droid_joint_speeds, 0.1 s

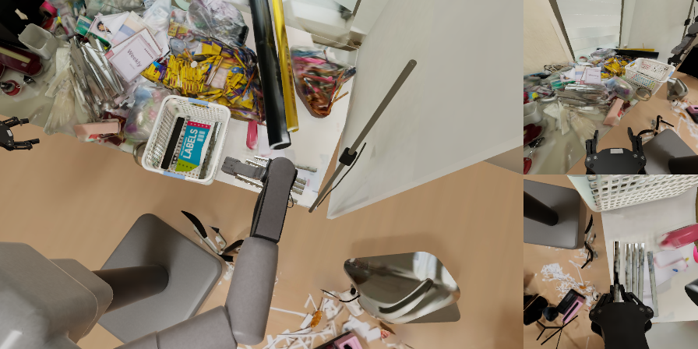R joints 74 35 -90 -54 4 7 72, 528 -246 46, 0 10 -99, 98 17 2, 14. L joints 44 17 -57 -118 -13 25 -69, 266 424 150, 75 -33 -57, -39 -92 1, 70. Camera 358 -348 1064, 19 13 -97, 55 -83 -1

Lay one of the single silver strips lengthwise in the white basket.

[0.11, 0.15, 0.24, -0.41, 0.32, 0.87, 0.07, 1.00, 0.00, 0.00, 0.00, 0.00, 0.00, 0.00, 0.00, 0.00]
